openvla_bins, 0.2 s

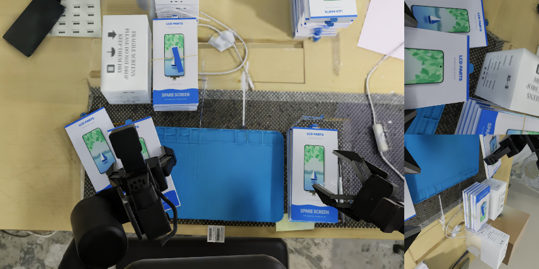R 235 67 870, -70 -47 54, 47 -87 -16, 65. L -128 49 965, -18 -35 92, 94 -32 6, 95. Camera 1013, 0 -20 -98

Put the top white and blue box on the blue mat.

119 148 129 128 133 108 156 150 129 130 128 132 147 211
